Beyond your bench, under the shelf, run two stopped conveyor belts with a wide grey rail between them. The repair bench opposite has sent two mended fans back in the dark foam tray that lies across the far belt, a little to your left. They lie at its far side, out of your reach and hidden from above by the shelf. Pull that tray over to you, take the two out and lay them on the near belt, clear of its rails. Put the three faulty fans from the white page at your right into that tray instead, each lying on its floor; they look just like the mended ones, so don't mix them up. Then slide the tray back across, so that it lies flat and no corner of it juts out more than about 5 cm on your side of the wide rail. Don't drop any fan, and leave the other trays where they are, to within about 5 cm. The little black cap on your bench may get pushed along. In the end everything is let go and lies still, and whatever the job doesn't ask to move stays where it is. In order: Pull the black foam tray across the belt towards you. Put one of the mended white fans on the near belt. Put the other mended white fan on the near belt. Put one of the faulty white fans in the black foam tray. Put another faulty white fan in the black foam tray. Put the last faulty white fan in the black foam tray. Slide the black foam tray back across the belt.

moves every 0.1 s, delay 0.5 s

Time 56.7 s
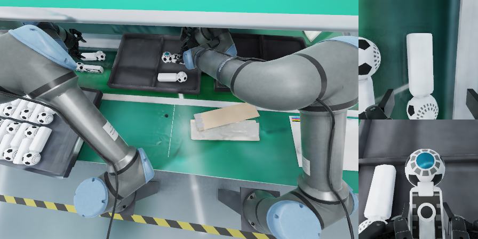C568 R491672409436577507513503599043 L354672435505592540511460591088

R500515500504500498490
R500515500504500498490
R499513500
R499512499
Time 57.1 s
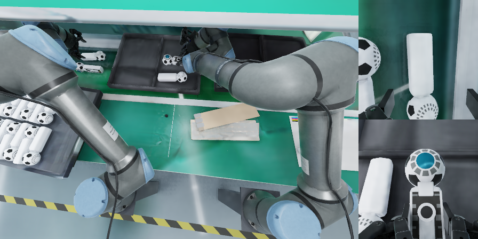C568 R491677409438578510513498599043 L354672435505592540511460591088

R499508499
R500505499
R500501500500500500516
R500500500500500500516
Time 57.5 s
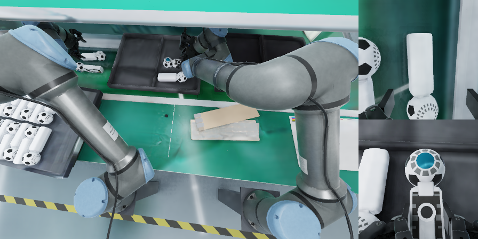C568 R491683409440579513513493599043 L354672435505592540511460591088

R500499500500500500515
R500499500500500500511
R509485500501493502500
R519471501503487503500
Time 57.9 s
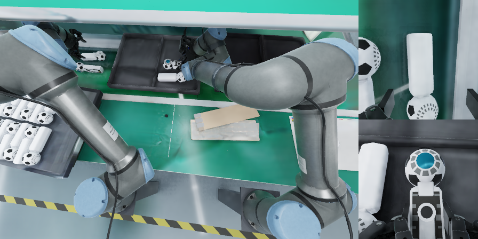C568 R491684409440579513513493599043 L354672435505592540511460591088

R527459502505482505507
R526458502506482505507
R516472501504488504507
R507485501502495502500
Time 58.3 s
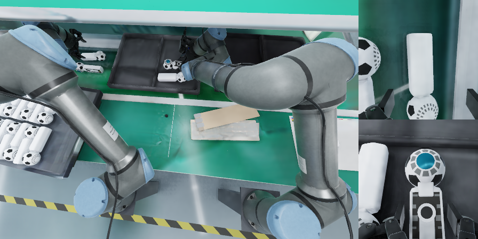C568 R491684409440579512511493599058 L354672435505592540511460591088

R500497501
R500498501
R500498500
R500498500
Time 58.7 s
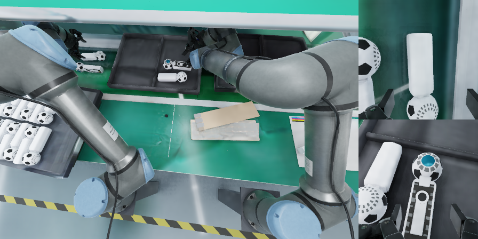C568 R500671409434575503490487599065 L354672435505592540511460591088

R500498500
R500498500
hold
hold
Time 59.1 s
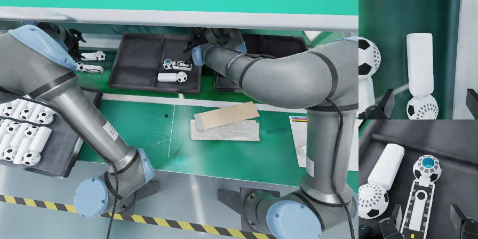C568 R500671409433574503491487599065 L354672435505592540511460591088

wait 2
R512500501500501499500
R546501502501502496500
R595503499501504491500
R643505489501506487500
R605503489500504491500
R624503473499504489500
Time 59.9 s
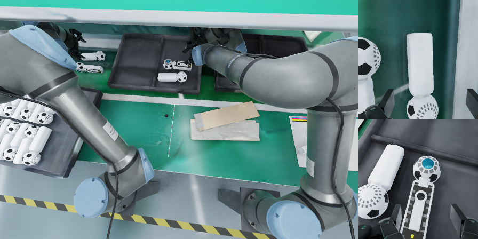C568 R501671409433574504491487599065 L354672435505592540511460591088

R649504448497504487500
R635504452498504488500
R633503431496503489500
R640505401493502489500
